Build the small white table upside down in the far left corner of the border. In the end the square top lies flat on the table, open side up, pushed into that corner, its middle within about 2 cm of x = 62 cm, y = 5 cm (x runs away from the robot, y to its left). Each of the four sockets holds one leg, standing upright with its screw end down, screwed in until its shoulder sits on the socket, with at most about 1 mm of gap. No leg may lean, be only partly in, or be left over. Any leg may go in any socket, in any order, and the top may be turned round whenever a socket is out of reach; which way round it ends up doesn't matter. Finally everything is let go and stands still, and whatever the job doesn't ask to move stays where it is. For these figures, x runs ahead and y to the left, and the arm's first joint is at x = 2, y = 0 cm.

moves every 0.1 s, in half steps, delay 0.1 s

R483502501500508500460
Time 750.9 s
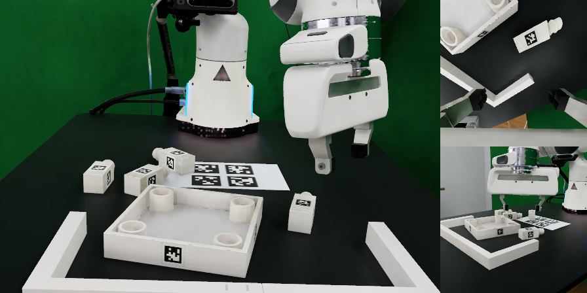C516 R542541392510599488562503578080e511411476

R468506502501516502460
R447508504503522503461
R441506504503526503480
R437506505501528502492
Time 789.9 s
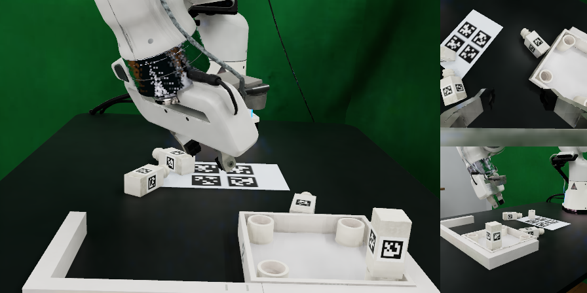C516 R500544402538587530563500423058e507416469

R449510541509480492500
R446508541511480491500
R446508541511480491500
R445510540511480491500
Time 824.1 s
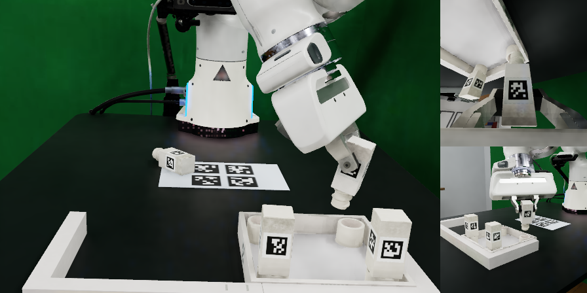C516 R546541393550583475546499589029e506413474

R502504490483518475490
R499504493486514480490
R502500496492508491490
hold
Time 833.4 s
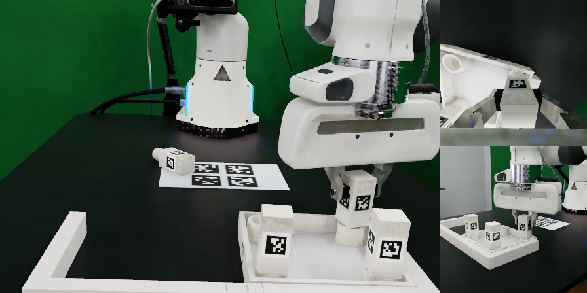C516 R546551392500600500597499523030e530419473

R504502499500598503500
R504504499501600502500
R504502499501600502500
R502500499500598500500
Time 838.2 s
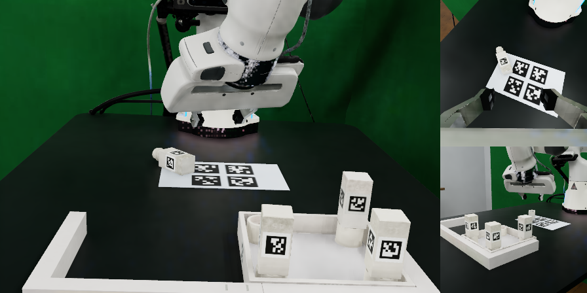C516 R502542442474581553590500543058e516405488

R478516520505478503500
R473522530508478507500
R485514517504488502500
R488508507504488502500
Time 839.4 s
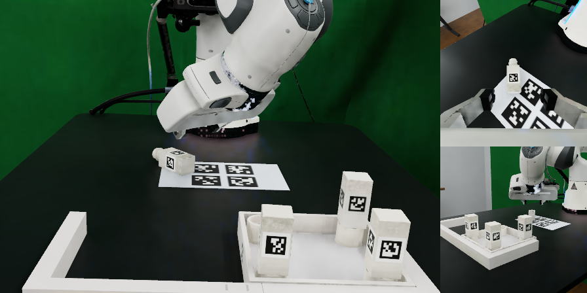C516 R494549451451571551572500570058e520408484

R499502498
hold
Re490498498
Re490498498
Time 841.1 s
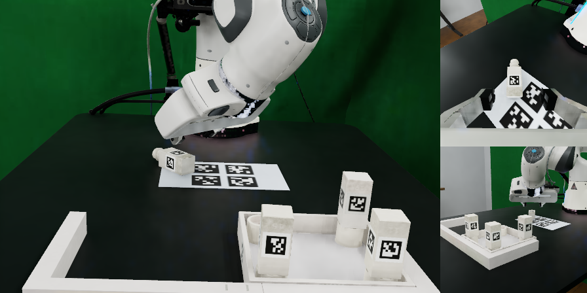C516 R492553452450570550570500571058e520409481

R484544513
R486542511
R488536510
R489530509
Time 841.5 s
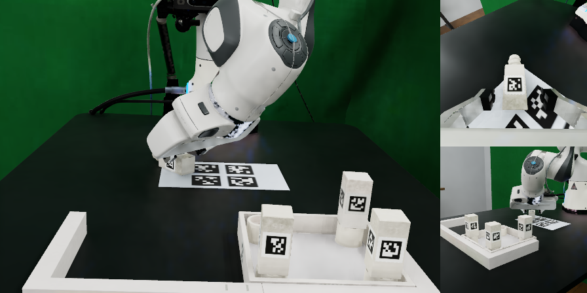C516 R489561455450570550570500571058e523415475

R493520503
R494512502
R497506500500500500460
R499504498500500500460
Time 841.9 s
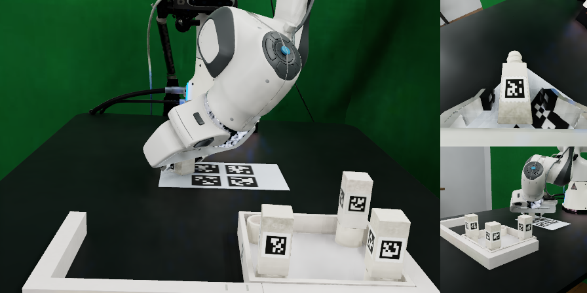C516 R487564457450571550570500571051e524417472

R500504500500500500460
R500502500500500500471
R499482498500500500471
R499462498500500500471
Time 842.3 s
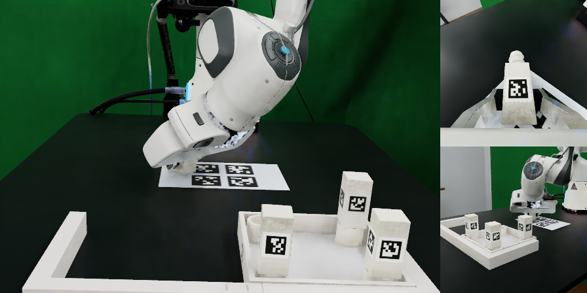C516 R487564457450571550570500571029e523416473

R500434500
R501426502
R500454503
R498486501
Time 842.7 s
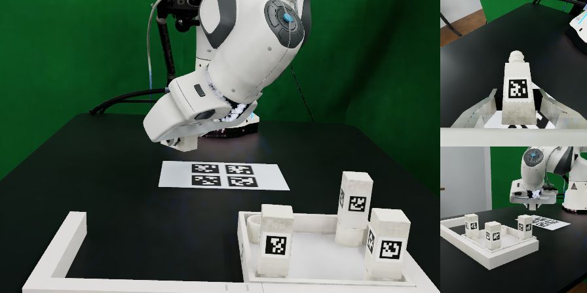C516 R488553456450571550571500571029e519409481

R497506503
hold
hold
hold
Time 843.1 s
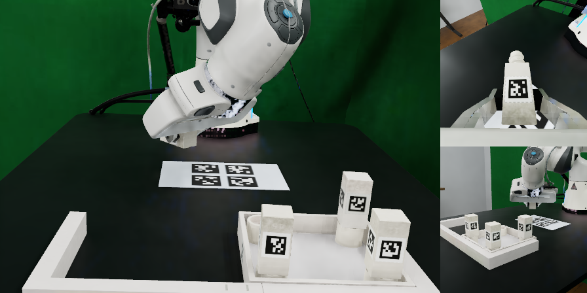C516 R487553457450571550570500571029e518408483

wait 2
R509496485494498492490
R515494470486498486490
R520490455478498476490
R522490451476496473490
R527490445475496472490
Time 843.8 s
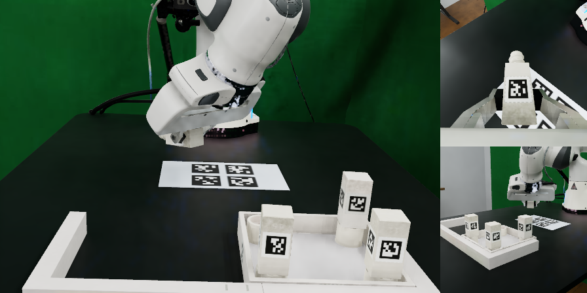C516 R491551449458582540569500572029e515406486

R527490445475496472490
R527490445475496472490
R526490446475496472490
R528490446477496472490
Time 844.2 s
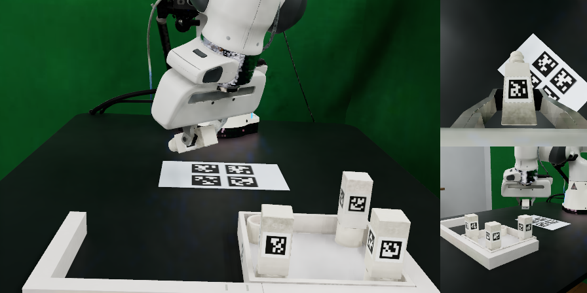C516 R497548436475594522567501575029e510403490

R529490443476494470490
R529490443476494470490
R527490445476496470490
R529490443478496469490
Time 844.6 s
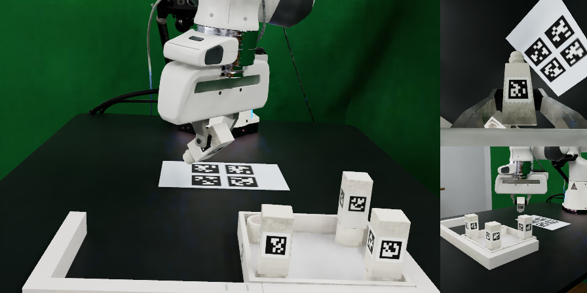C516 R503545424495600504564500577029e509403490

R529490441478496469490
R528492439478496469490
R528492439476496470490
R528492439475496469490
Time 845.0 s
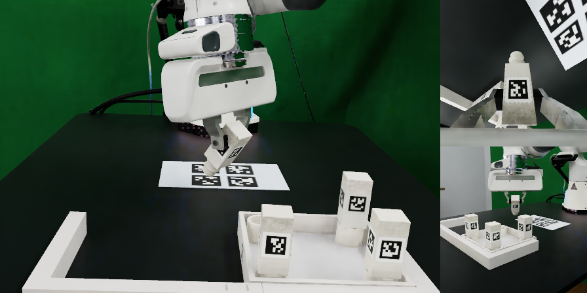C516 R509542412517598487562500579029e507404487

R529494441476496468490
R515498465488498482490
R512502470489498486490
R519500469487496484490
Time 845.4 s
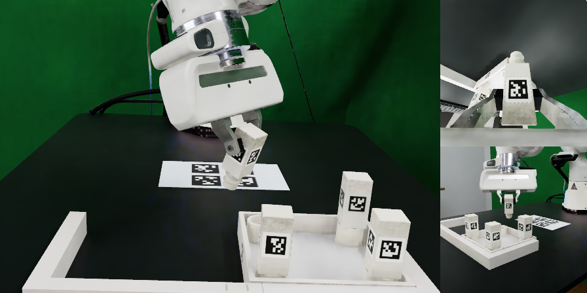C516 R513541402534591475560499580029e504407482

R517498458484498480490
R501504476493500488490
R506506485492498491490
R513504484491498489490
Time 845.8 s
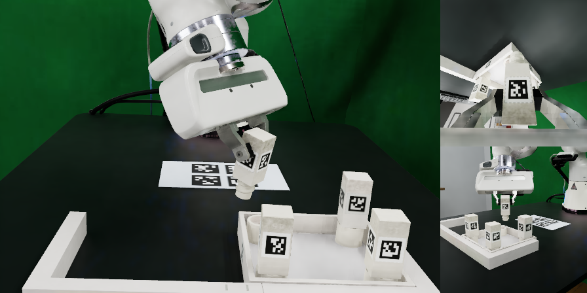C516 R516541396544584469558499581029e502409479

R508506481490500485490
R500510484493500488490
R503504487492498491490
R507504489492498491490
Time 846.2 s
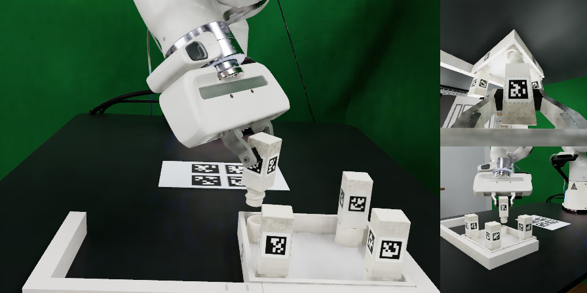C516 R518541393552578464557499582029e500410477

R507506489492498486490
R501510489492500486490
R499508493494500492490
R500504497
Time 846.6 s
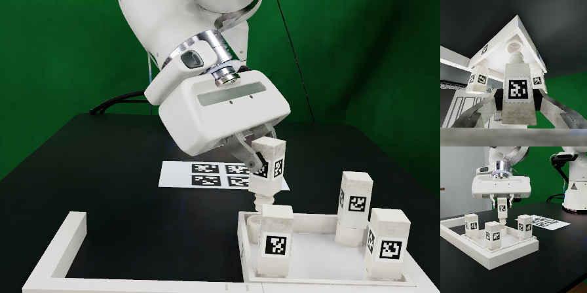C516 R519542391559571461556499583029e498412475

hold
hold
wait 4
R498504501501500502506
R496510501
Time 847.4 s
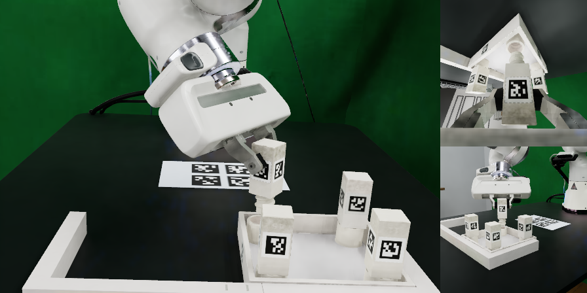C516 R519542390559570460556500583030e498412475

R496510501
R496510498
R497510497
R499516498
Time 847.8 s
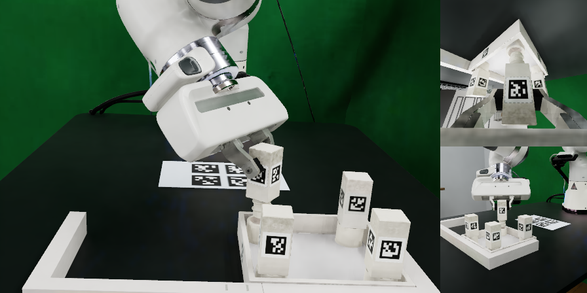C516 R518544391558571461556500583030e497413474

R499512498
R499512498
R500510497
R500514497
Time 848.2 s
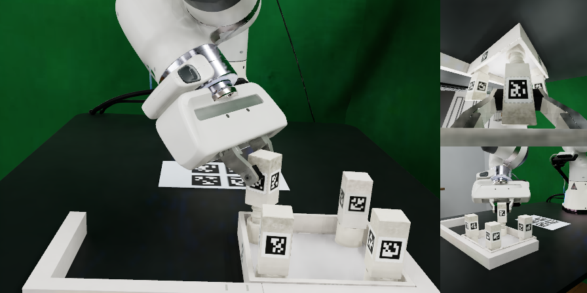C516 R518546391559571461556500583030e497414472

R500516497
R499514498
R499508498
hold
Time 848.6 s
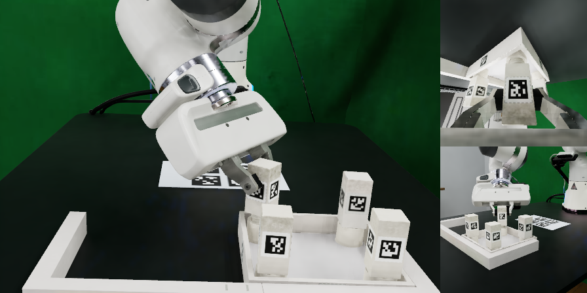C516 R518548391559571461556499583030e496416470

hold
hold
R500502500500500500529
R500500500500500500529
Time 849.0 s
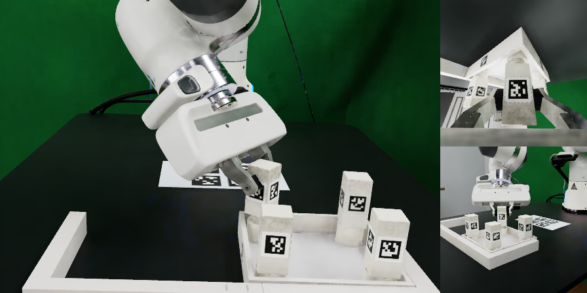C516 R518549391559571461556500583035e497416470

R500502500507500512518
R500502500516500526500
R506498501522500531500
R506496501521500529500
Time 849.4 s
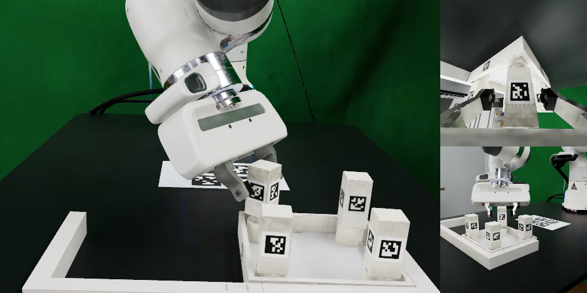C516 R518549391550580466556500583058e500416470

R497500503521500529500
R495502504521498529500
R501498502521498529500
R498498504521500529500
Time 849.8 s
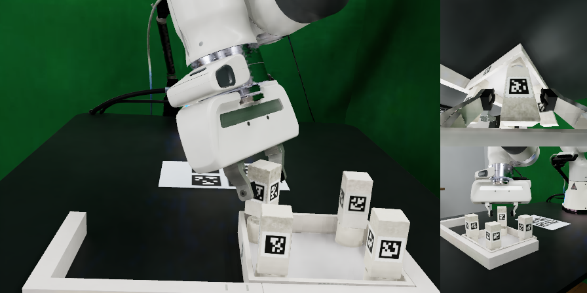C516 R519550391531593479555500583058e507415471

R495498504522500531500
R498498504522500531500
R498498501521500532500
R497500500520500531500
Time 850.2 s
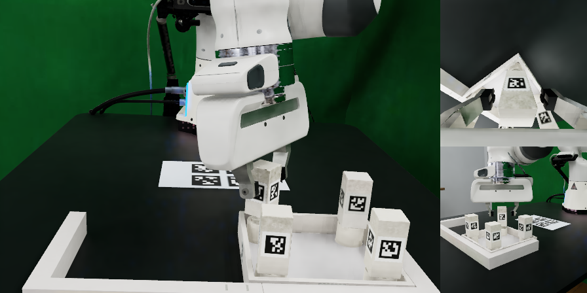C516 R518549391511599493555500584058e517415472

R496502501512502518500
R497498500505502506500
R494500502
hold
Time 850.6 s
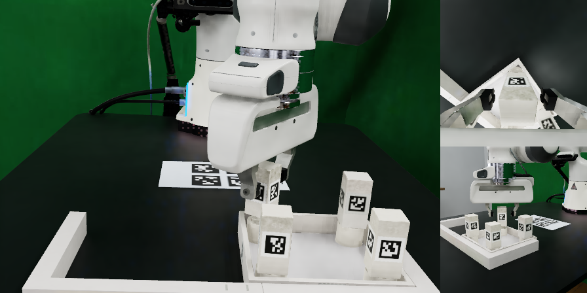C516 R518549391500600500555500583058e522416473

hold
hold
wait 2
R498498501500500500468
R498498501500500500468
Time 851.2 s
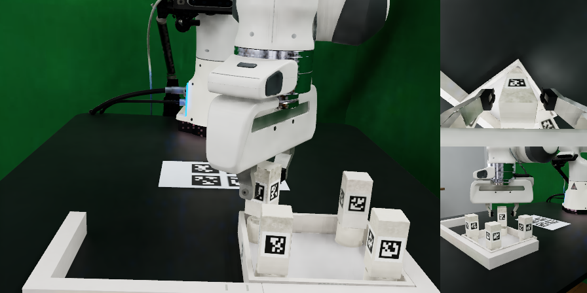C516 R518549391500600500555500583051e522416473

R498500501500500500482
hold
R500502500500518500500
R500502500500538500500
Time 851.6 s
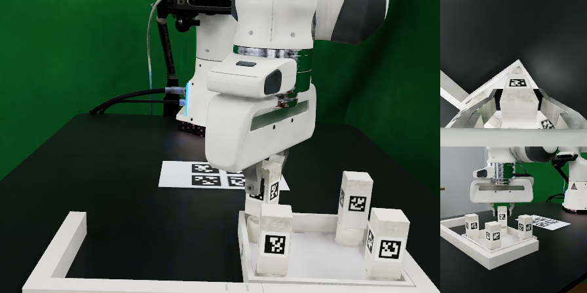C516 R518549391500600500558500582030e522416473

R502502499500570500500
R502502499500594500500
R503502497500600503500
R502502496500602503500
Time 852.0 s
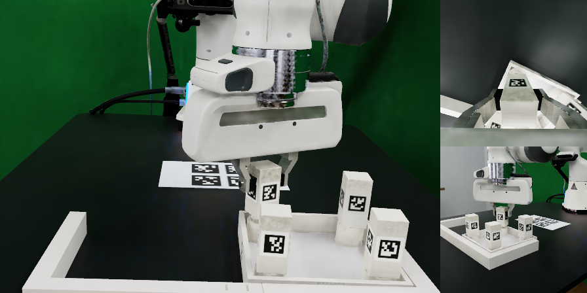C516 R518549392500600500593499537030e525417473

R502502496500602500500
R502500496500600500500
R502500496500600500500
R503502495500602503500
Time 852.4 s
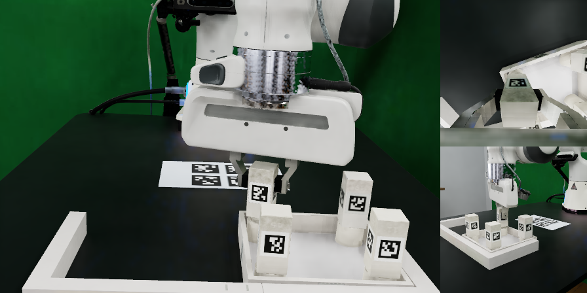C516 R518550391501600500592500461030e532419474

R502502496501602502500
R502500496501600502500
R502500496500600500500
R502500496498600501500
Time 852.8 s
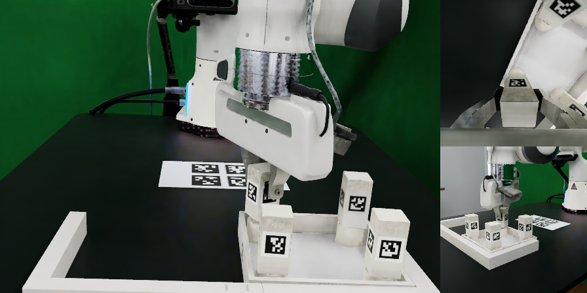C516 R518550391501600501537500407030e538421475

R502500496498576501500
R502500496500550503500
R502500496500524500529
R502498496500506500529
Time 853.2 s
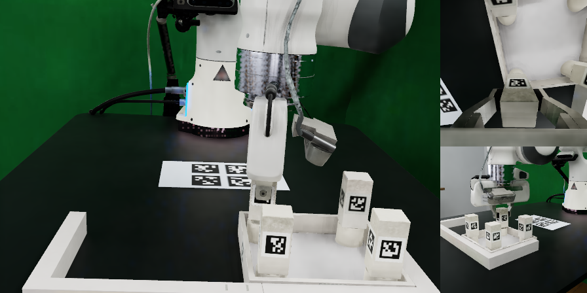C516 R518550391500600500488500401035e543423476

R499498496500480500517
R499498496500460500500
R500498497499428498500
R497496497499404498500
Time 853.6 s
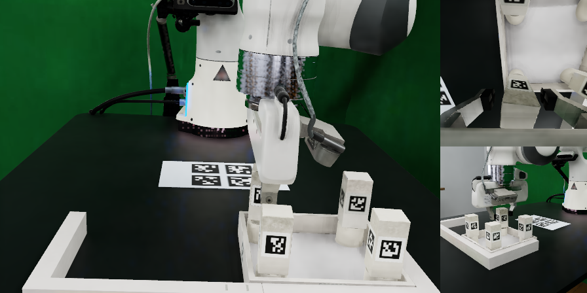C516 R518550391499600501510501401058e542423476

R497498500499398498500
R497498497499398498500
R500500497499398498500
R497498500499398498500
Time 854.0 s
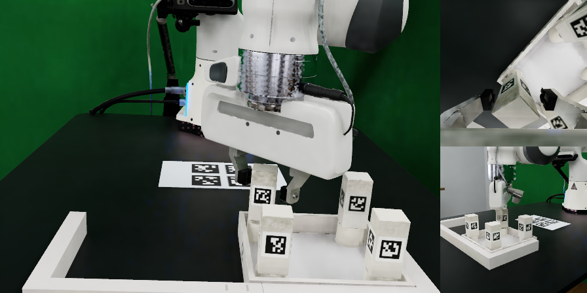C516 R518550391499600501577501436058e535420474

R497498500499396498500
R497498500499396498500
R499500498499398498500
R499500498500398500500
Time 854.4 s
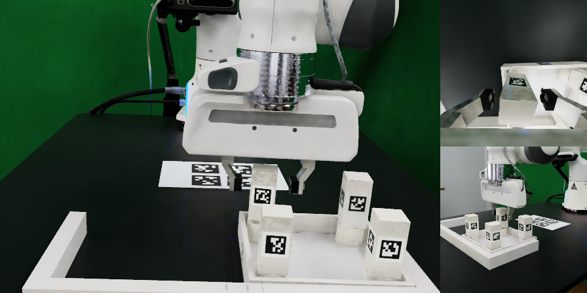C516 R518550391500600501599500511058e527418473

R499500498500398500500
R497498500499398498500e457492494
R496498498499398498500e455494492
R494498499499398498500
